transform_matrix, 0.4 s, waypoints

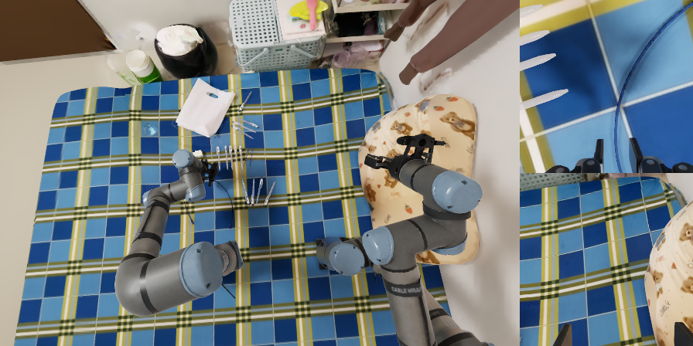R 338 -406 410, 51 -1 -86, -15 -99 -7, 88. L 419 276 35, 0 0 -100, -96 29 0, 26. Camera 153 -23 1144, 23 2 -97, -8 -100 -4
right matrix: 0.850 -0.145 0.506 0.338 -0.163 -0.987 -0.009 -0.406 0.501 -0.075 -0.862 0.410; gripper: 0.088
left matrix: -0.291 -0.957 -0.001 0.419 -0.957 0.291 -0.005 0.276 0.005 -0.001 -1.000 0.035; gripper: 0.026

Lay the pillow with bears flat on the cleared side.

right matrix: 0.643 -0.468 0.606 0.255 -0.540 -0.838 -0.075 -0.504 0.543 -0.279 -0.792 0.408
left matrix: -0.031 -0.992 -0.121 0.462 -0.994 0.043 -0.102 0.193 0.107 0.117 -0.987 0.114; gripper: 0.036
